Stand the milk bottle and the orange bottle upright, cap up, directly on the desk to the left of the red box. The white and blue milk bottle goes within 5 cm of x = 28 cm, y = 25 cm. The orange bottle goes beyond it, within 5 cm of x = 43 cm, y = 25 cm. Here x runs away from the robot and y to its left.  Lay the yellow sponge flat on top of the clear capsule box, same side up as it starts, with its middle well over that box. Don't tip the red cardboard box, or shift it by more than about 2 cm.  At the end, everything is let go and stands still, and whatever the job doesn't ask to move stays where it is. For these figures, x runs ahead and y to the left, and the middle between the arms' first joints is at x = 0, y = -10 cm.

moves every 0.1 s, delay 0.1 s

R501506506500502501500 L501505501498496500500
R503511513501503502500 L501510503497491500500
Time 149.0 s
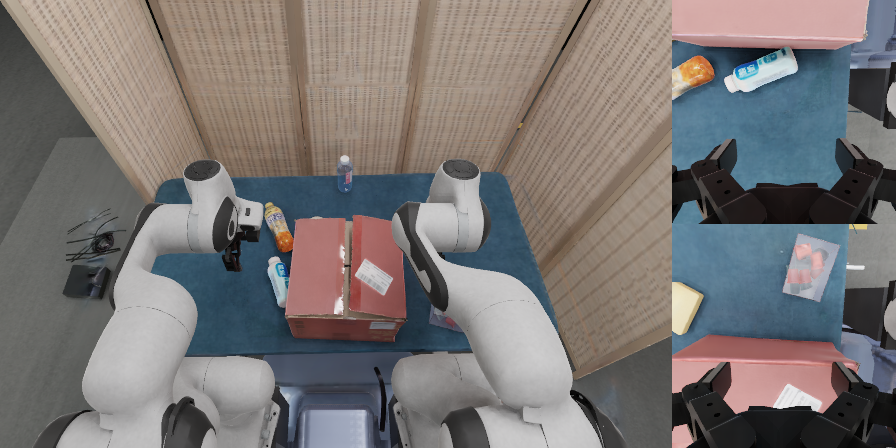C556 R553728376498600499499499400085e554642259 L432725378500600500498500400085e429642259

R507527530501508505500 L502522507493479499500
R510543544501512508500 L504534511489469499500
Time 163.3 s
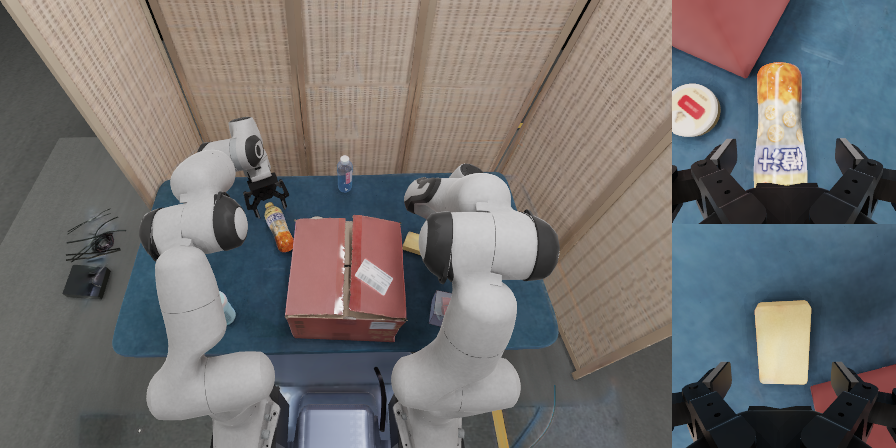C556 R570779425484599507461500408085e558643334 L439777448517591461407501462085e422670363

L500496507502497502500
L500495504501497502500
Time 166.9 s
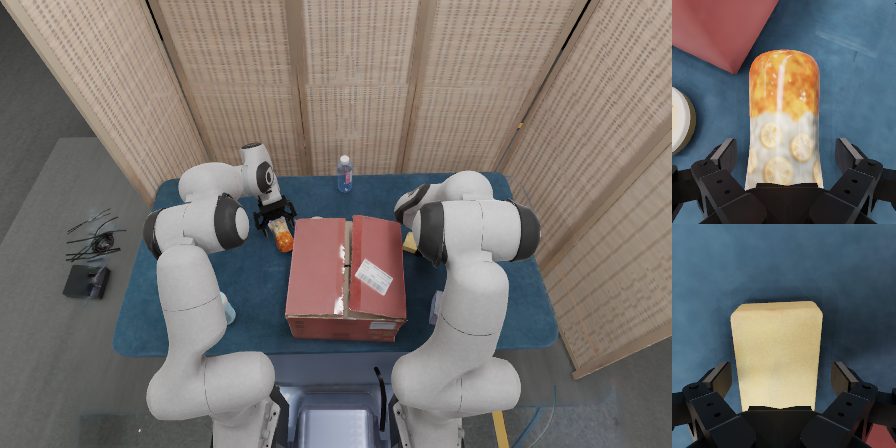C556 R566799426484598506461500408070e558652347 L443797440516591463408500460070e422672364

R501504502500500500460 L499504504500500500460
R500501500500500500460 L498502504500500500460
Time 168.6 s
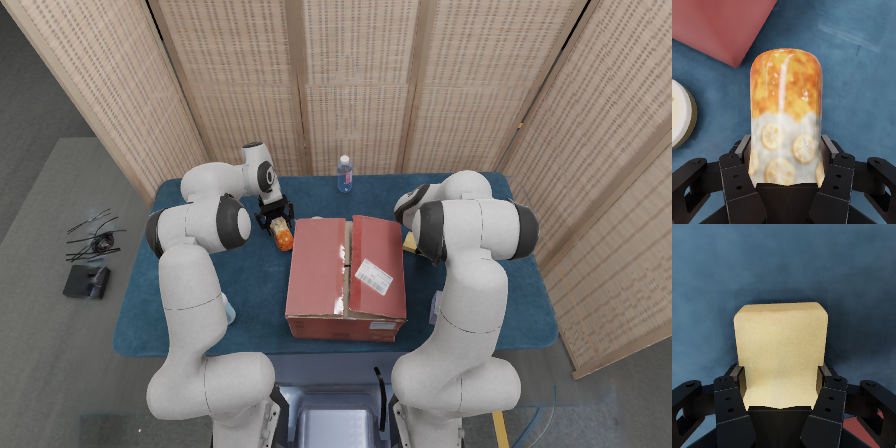C556 R566799427484598507463501407053e558652347 L442797442515592464410497457055e423672365

R519414470499480500490 L484427491501477526490
R521403457499475500490 L479421485502474530490
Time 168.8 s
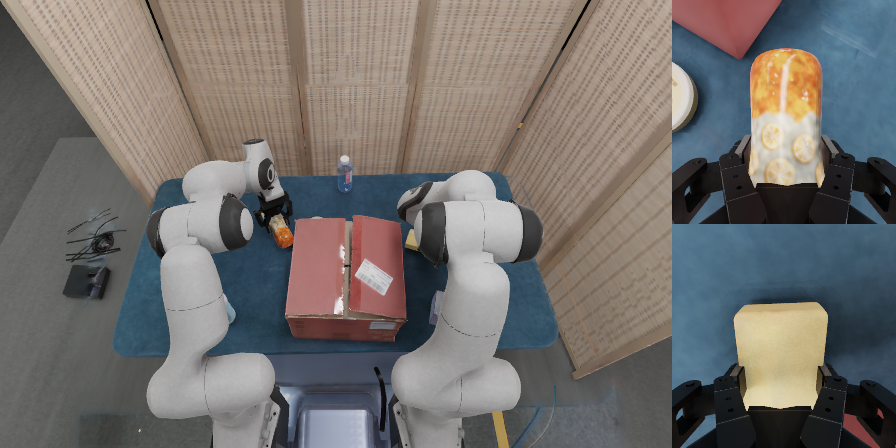C556 R569790427484598505471500404053e559648342 L440791443508593465416488448055e426669363

R519412437499468500490 L471433477502472533490
R516428420499463499490 L466450471502471533490
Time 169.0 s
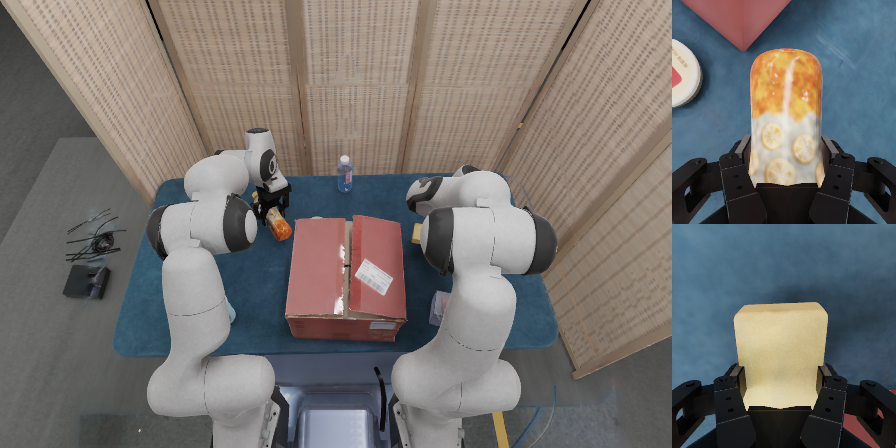C556 R572780425483598504481501402053e559644335 L438782444500594467423478439055e428666360

R511453408499459499490 L462468467501470533490
R507473403499458499490 L460479466501469533490
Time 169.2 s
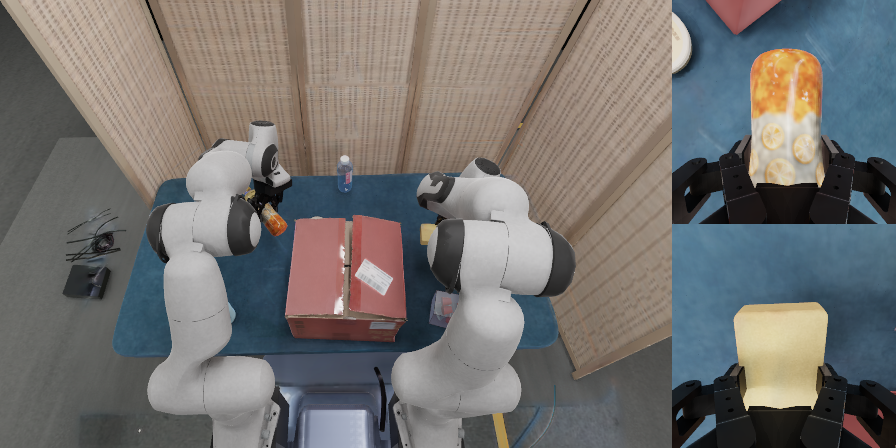C556 R576768414482598500506501400053e560638321 L431775442485593467442465427055e431661357

R505487401499457499490 L461484467501469533490
R504494401499457499490 L462484467502469533490
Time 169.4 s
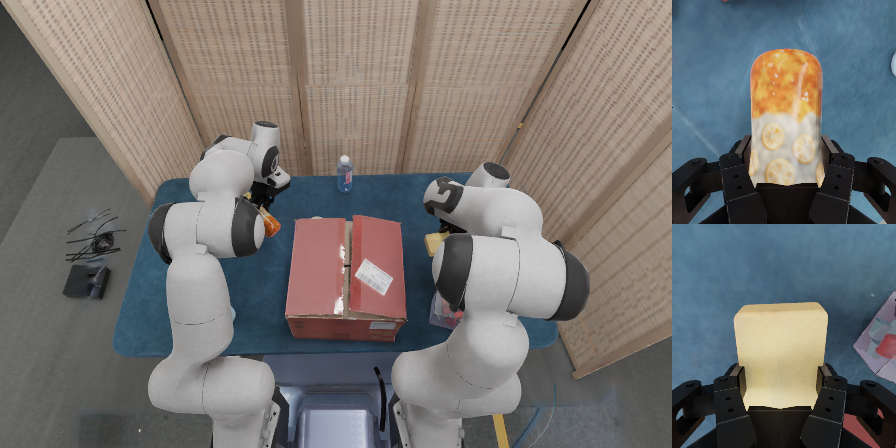C556 R578766402483598496528501404053e560635312 L425774439475590464461456419055e434660356

R503501402499458499490 L465484467502469533490
R502505403499459499490 L468486466503469533490
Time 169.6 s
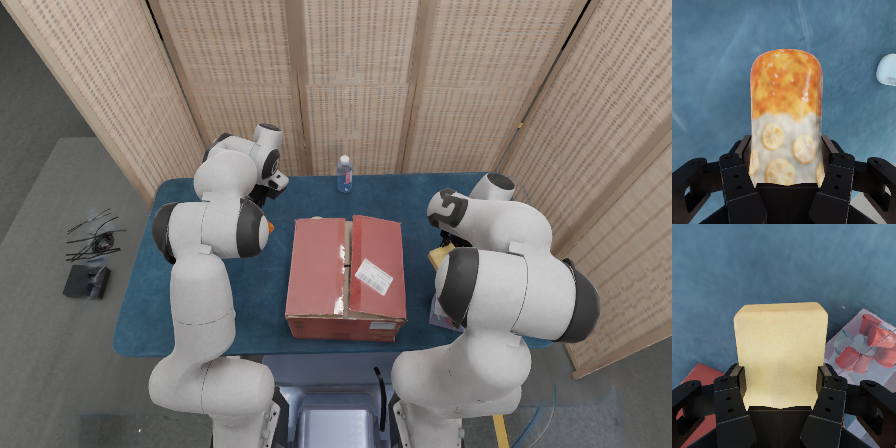C556 R579766393484598493544501410053e559634306 L420773436467586461477453415055e435660356

R500509411500465499490 L471490464502469533490
R498512420500470499490 L473493462502469533490
